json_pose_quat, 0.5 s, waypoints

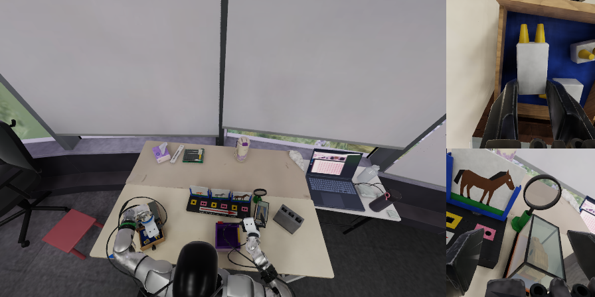R 317 -216 121, 97 -6 -23, 4 -91 42, 80. L 224 293 43, -14 -11 -98, -63 77 0, 25. Camera -56 -62 1019, 67 3 -74, 8 -100 3
{"right": {"position": [0.317, -0.216, 0.121], "rotation": [0.155, 0.770, 0.149, 0.600], "gripper": 0.080}, "left": {"position": [0.224, 0.293, 0.043], "rotation": [0.083, 0.335, -0.938, 0.029], "gripper": 0.025}}

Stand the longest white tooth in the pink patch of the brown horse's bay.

{"right": {"position": [0.305, -0.156, 0.144], "rotation": [0.246, 0.511, 0.377, 0.732], "gripper": 0.067}, "left": {"position": [0.237, 0.220, 0.072], "rotation": [0.132, 0.347, -0.913, 0.168], "gripper": 0.000}}
